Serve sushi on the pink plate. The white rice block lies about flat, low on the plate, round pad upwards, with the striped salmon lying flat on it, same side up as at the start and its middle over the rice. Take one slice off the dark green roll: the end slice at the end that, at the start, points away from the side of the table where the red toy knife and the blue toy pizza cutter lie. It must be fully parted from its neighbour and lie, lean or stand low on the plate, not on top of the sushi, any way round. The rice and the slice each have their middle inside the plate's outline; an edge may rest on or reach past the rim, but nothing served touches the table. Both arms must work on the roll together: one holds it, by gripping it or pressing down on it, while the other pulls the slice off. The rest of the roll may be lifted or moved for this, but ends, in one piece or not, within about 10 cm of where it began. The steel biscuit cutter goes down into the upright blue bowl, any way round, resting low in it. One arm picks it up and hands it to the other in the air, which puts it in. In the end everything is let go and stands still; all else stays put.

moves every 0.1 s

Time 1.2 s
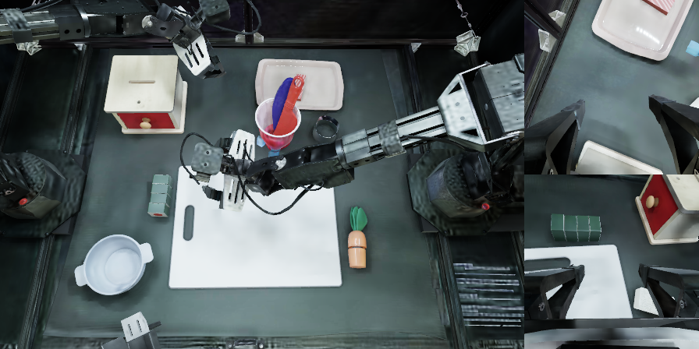C569 R475665314430565529482523404064 L479660380547584529545506411065

R514495499497507498500 L502504486499495500500
R528490498494514495500 L504508471498490500500
R548480497490524492494 L507510458498487500500
R560473493486530491494 L508509453499486499500
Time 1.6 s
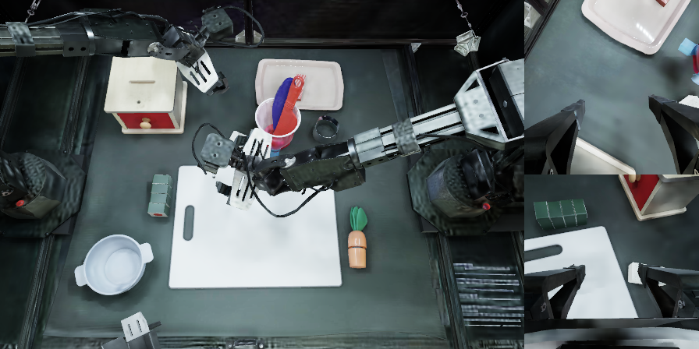C569 R486663316443573537464518408060 L479666370540586532558502419065

R570471492484535489493 L506511452500484500500
R574472494484537488500 L506514451500483501500
R576474499484539488494 L506514448500482501500
R576475504483539488495 L507517444499481502500
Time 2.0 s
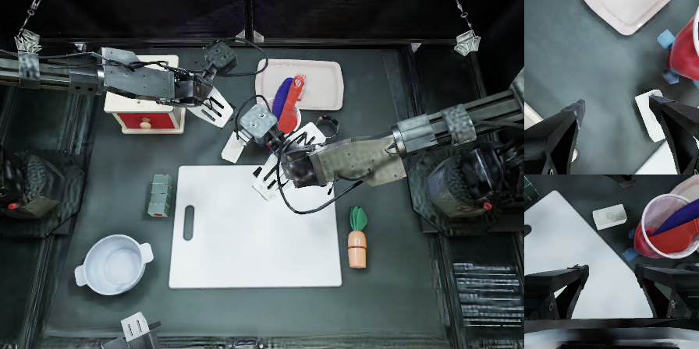C569 R512655316473587541428511431053 L482671352532587539577500437065

R573480515483539490494 L506517444499480502494
R571483525482539492500 L507516445499479502494
R563490539483536495500 L508508459500484500500
R557495547484533497500 L507504471501490500500
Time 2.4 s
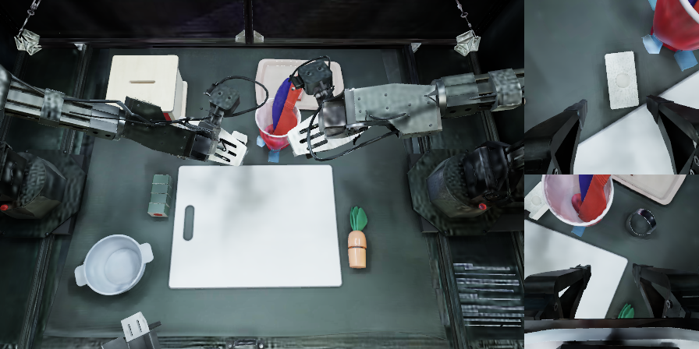C569 R536650326498596528406507468048 L483677333520588543590501457060

R547502556486530500500 L505500488501495500500
R540505560488528502500 L505498497
R532509564489525504500 L505495500
R526510566489524505500 L505495501
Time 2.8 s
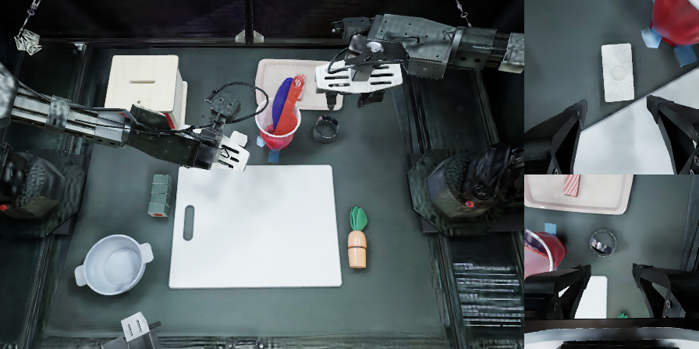C569 R550652348502599512400502500048 L483678331518588544591502459060

R511519566490522504500 L504496501
R496526566491520504500 L505495500
R474533556494514503500 L504496500
R460538548497509502500 L504495501
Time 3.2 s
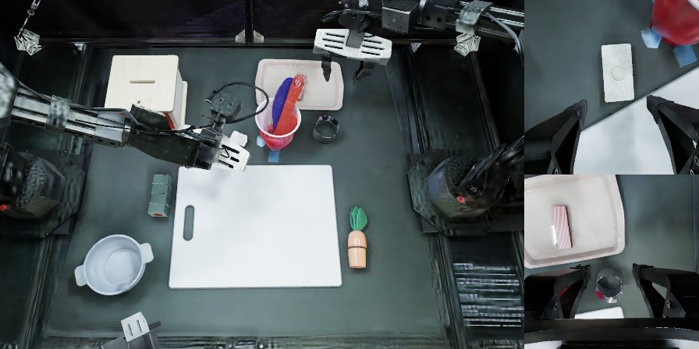C569 R548663370501600502403501523048 L483678331518588544591502459060

R448537534499503502500 L504496500
R444535525 L504496500
R453525516 L505495500
R464517511 L505495501
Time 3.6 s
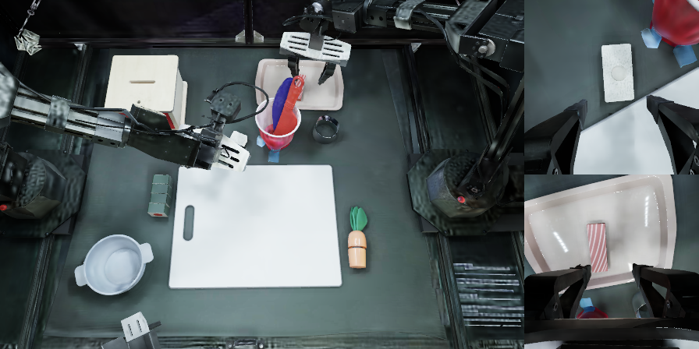C569 R533675378501600500403501525048 L483678331518588544591501459060

R479506507 L504496500
R488499504 L503496500
R492496501 L503496500
R494496500 L503497500
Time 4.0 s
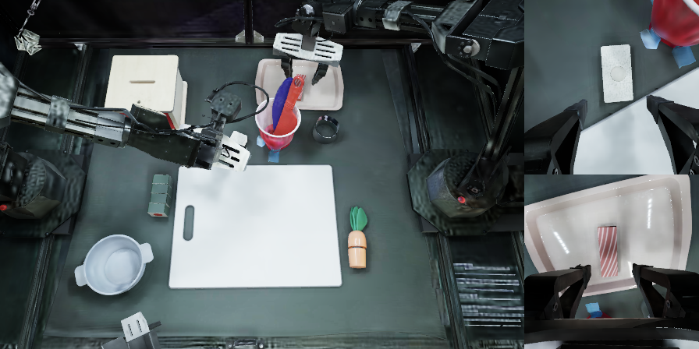C569 R530677379501600500403501525048 L483678332518588544591501460060

R494496501 L504496500
R494496500 L503497500
R494496500 L502498500
R494495500 L503498500
R494495500 L502497500
R494496500 L502497500
R493495500 L503497500
R495496500 L502498500
R497498500 L502497500
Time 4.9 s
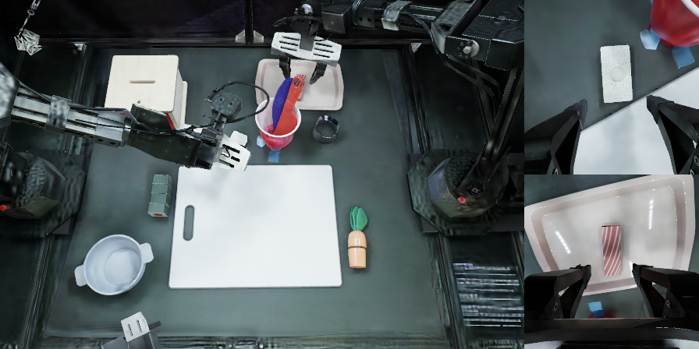C569 R529676379500600501403500525048 L483678332518588544591501460060

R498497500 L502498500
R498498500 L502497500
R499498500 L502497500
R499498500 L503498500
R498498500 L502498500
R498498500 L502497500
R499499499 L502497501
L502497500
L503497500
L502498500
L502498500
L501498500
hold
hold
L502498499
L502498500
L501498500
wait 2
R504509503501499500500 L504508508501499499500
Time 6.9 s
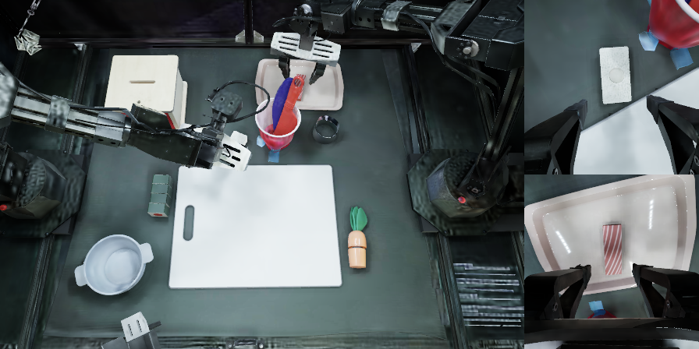C569 R529676379499600501403499525048 L484677332519588545591501460060

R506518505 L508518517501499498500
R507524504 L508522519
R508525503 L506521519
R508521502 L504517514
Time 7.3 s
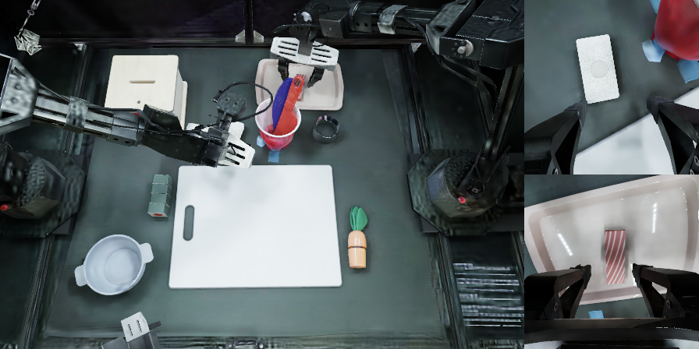C569 R528681380498600503403498524048 L486684336520587545591500460060

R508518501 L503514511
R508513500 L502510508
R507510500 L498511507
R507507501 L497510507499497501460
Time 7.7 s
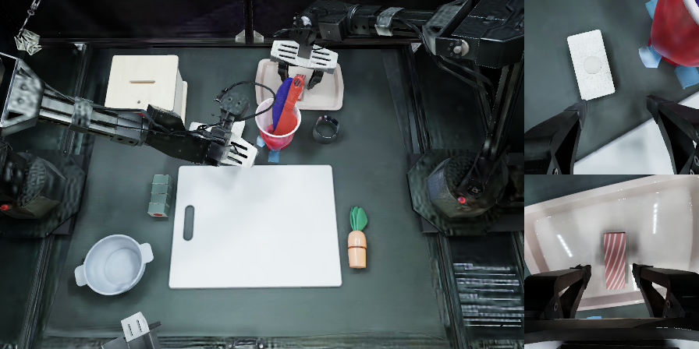C569 R529684380498600503403498524048 L488684337521586546591500459054

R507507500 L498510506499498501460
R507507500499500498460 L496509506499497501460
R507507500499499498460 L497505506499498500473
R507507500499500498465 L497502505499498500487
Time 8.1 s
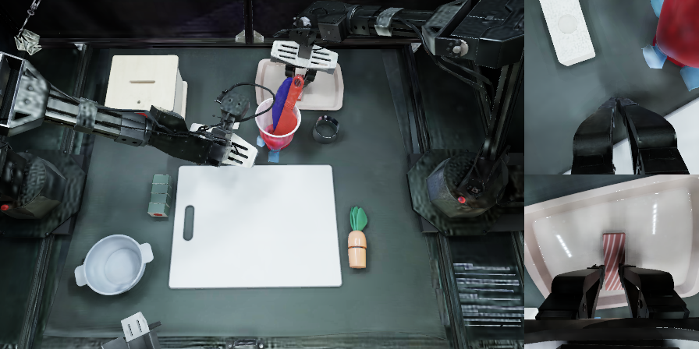C569 R529684380499600503403498523007 L488686338521587546591500460000

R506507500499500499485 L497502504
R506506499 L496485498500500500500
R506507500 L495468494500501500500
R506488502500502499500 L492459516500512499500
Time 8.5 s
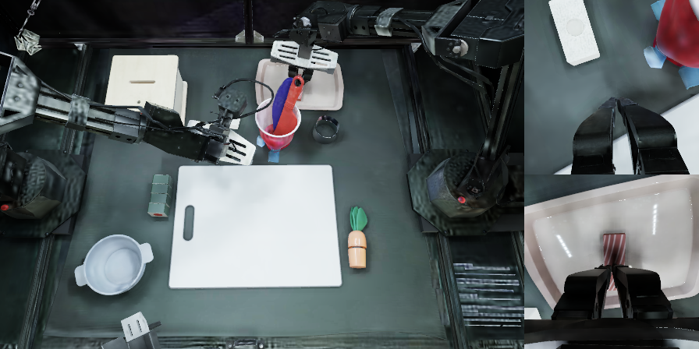C569 R529684380499600503403498523000 L486681337521587545590501457000

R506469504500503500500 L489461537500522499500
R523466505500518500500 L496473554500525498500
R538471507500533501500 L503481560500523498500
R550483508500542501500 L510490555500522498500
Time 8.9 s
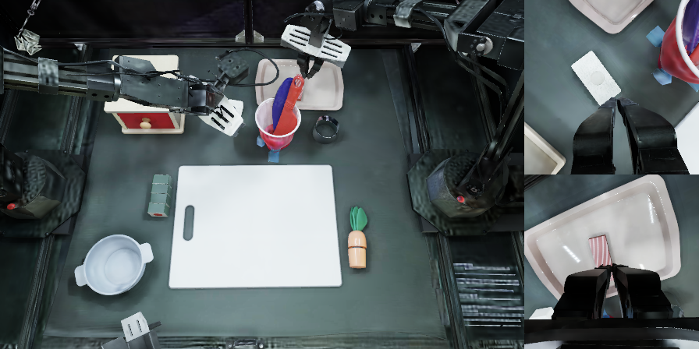C569 R536675381499600503412498548000 L486673354534587536570502429000

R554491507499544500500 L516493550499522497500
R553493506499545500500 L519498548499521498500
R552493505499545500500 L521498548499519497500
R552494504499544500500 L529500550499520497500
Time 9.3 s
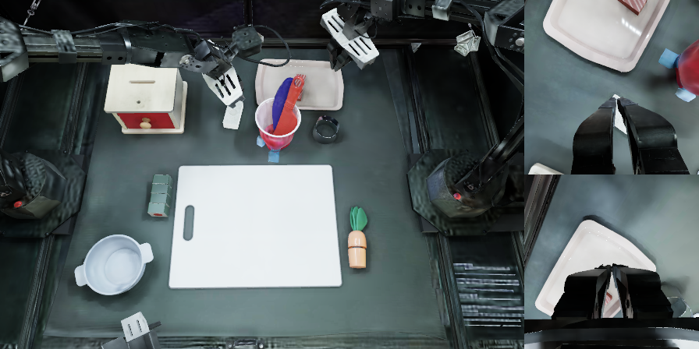C569 R554671383500600502452498588000 L493672370543587524545503411000

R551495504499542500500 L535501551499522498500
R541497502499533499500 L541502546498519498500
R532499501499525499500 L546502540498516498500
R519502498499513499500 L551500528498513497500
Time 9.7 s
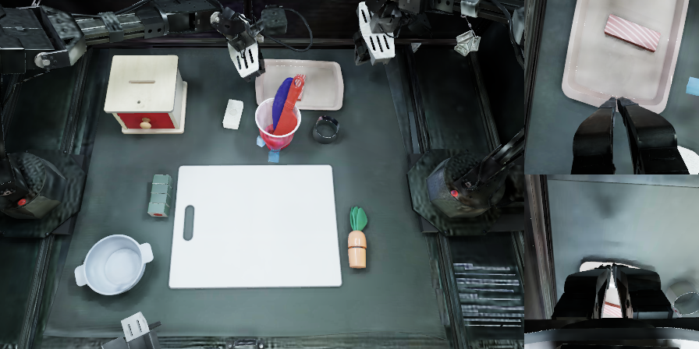C569 R565669385501600502489498599000 L508675385547587512521502402000

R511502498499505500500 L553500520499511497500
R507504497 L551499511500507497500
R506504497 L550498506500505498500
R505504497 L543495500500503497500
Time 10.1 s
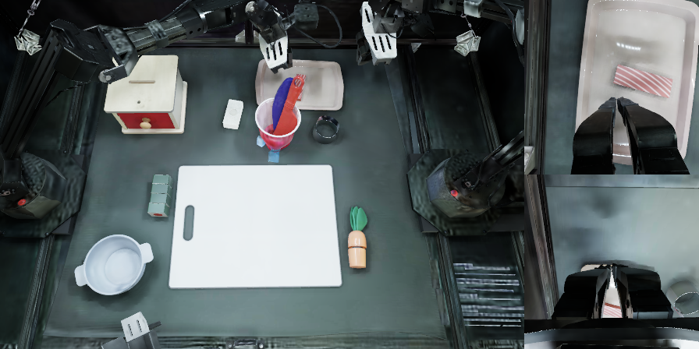C569 R566669385501600502491498600000 L525678391548587507513501401000

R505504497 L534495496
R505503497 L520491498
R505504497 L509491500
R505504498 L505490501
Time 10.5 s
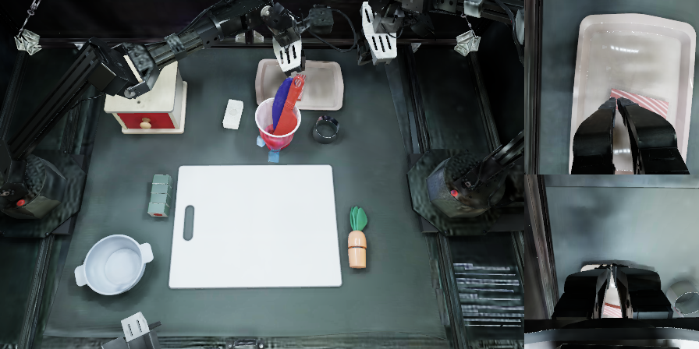C569 R566669385501600502491498600000 L531679389549587506511500401000

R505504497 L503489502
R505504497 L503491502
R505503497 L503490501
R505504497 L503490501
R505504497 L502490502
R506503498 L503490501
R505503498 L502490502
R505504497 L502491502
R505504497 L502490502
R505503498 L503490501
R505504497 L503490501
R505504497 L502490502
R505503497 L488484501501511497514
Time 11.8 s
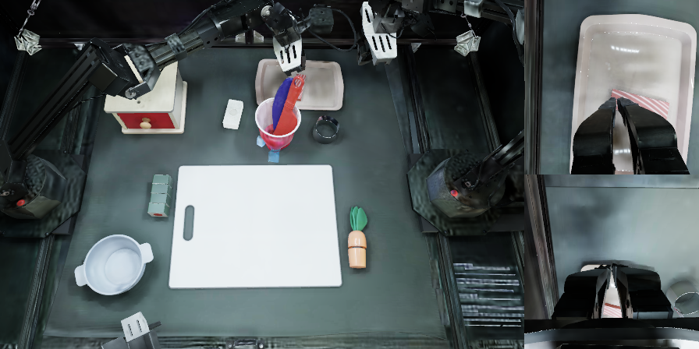C569 R566669385501600502491498600000 L531679389548587505509501400001

R505503498 L474480501501522497510
R493506496499491499514 L462472495501534496521
R482510495499481499508 L453470491500539496514
R469512494499469498511 L450474482499543497522
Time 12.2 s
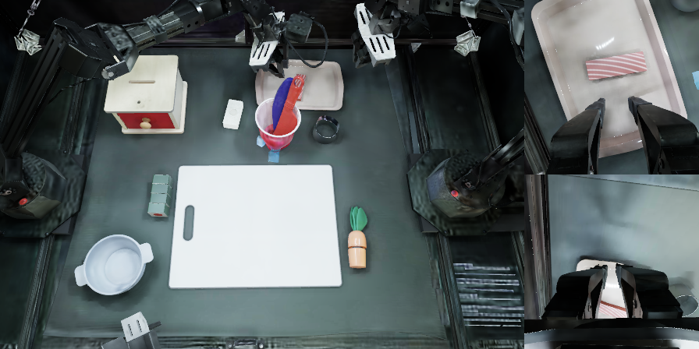C569 R563669384501600502477498597009 L518677385545588484463502407026

R461513494499462498506 L451475474498544497515
R458512493500460499513 L452476472498545497519
R459512493500460499510 L452476471497545498512
R459512493500460499514 L451479471497545498514
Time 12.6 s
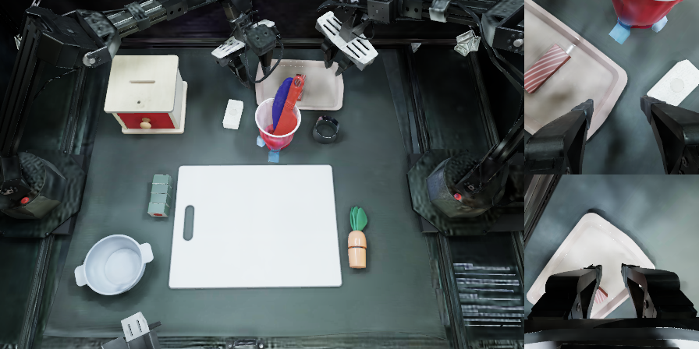C569 R548672382500600503433498574024 L502674373528587459417500443049

R459513494500459498510 L450480471498546498509
R460512494500461498513 L451482470498546498507
R461511494500462498509 L452484469498545499500
R469509495500471499509 L463486475498535499500
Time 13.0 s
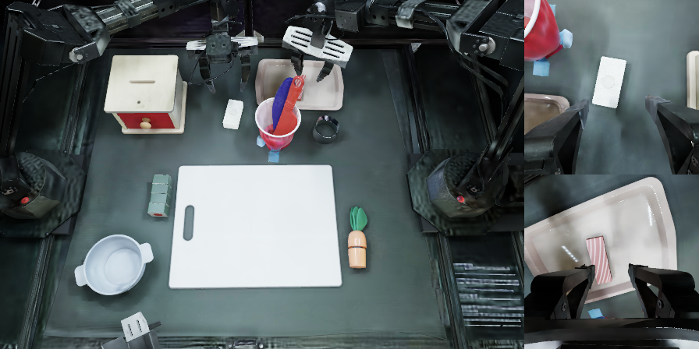C569 R534676381500600504406498534040 L485671363502585448400500496057

R478507497500479499505 L473487478498526499500
R490505499500489500500 L485490486499514499500
R497503500500495500500 L493491493499506499500
R499503501 L498491496
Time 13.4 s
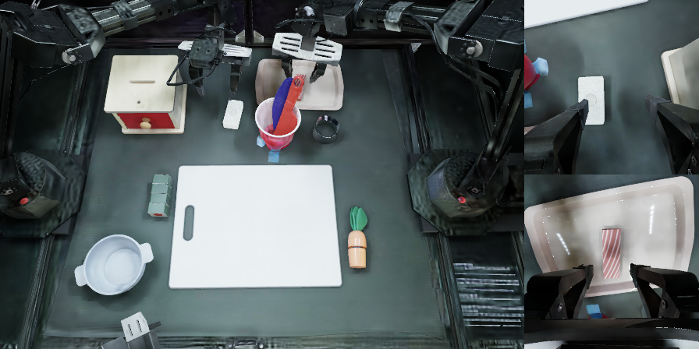C569 R530676380499600504402498521043 L480670359493585448401500514057

R500503501 L499491496
R500503501 L500491496
R500503501 L500491497
R500503501 L500491497
R500503501 L500492497
R500503501 L500492497
R500503501 L500492496
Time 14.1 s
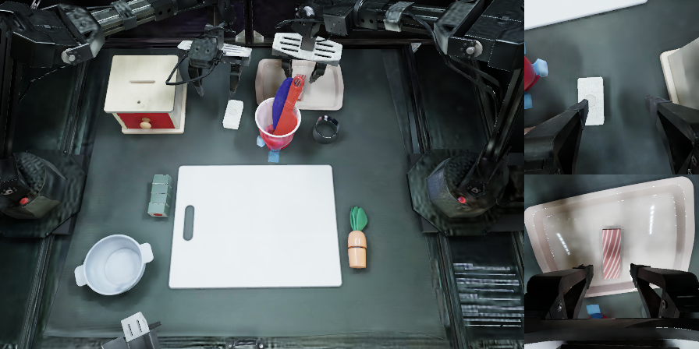C569 R530677380499600504402498521043 L480669359493585448401500514057

R500502501 L500493497
R500503501 L500495499
R500503501 L500496499
L500496499
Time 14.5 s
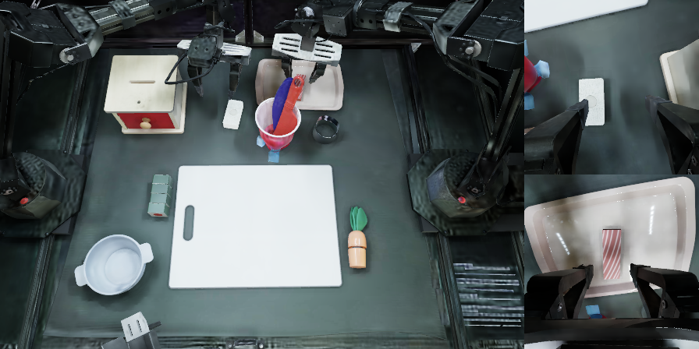C569 R530677380499600504402499521043 L480669359493585447401500514057

L501496498
L501496498
L500497498
L500496499
L500496499
L501497498
L500497498
L500497499
L501497498
L501497499
L501497498
L501497499
L500497499
L501497499
L501497498
L501497499
hold
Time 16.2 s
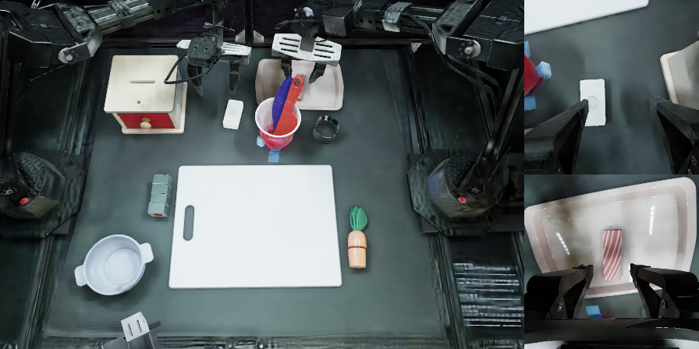C569 R529677380499600504402498520043 L480668359493585447401501514058

hold
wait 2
R501509501
R501518503499501499500
R502522502
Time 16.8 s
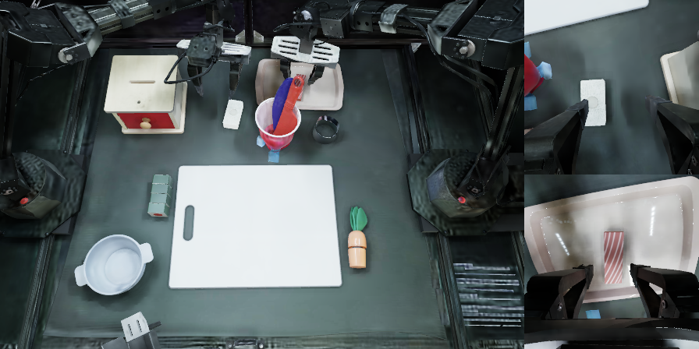C569 R529680381500600504402499521043 L480668359494585447401501514058

R504521500
R504517499
R504514498
R504510498
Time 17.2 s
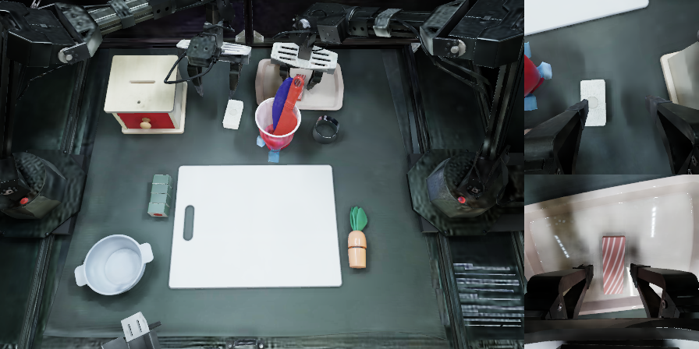C569 R529685381499600504402499521043 L480668359494585447401501514058

R504506498
R503503499
R504503498
R503503499499500499460
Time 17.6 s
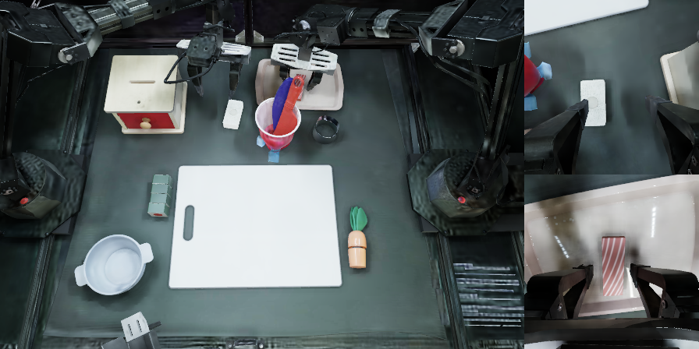C569 R529686381500600504402499521036 L480668359494585447401501514058

R504504498498500499460
R504503499499500499470
R503502499499501500476
R503502499499501499476
R503502499499500499476
R503502499
R503502499
R503502499
R502502500
R503502499
R502502499
R502502499
R503503499
R502502499
R503503500
R502502500
R502503499
R501489501500501500490
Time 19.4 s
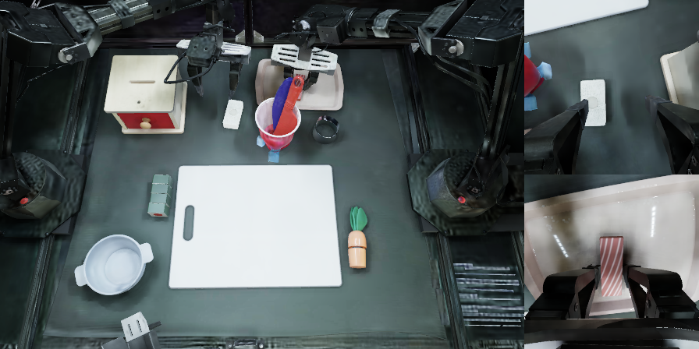C569 R529686381500600503402499520024 L480668359494585447401501514058

R499475502501501501490
R508469504501508502490
R516467505502516502490
R530475507501528502490 L507512504
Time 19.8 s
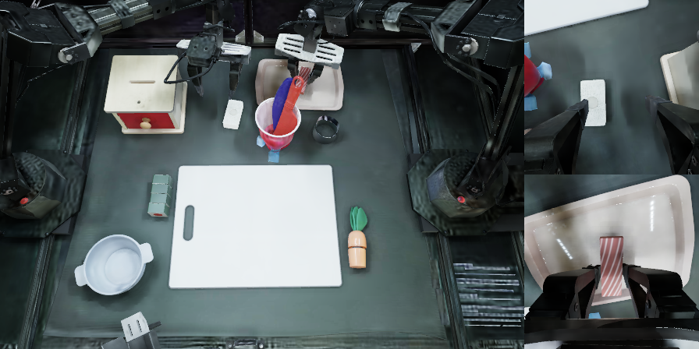C569 R533679381500600503406499533024 L480668359494585447401501514058

R539484505500535501490 L514524508501500499500
R544488505500539501490 L520533511
R545489505500540501490 L523536512502500499500
R543489504500540501490 L520534508
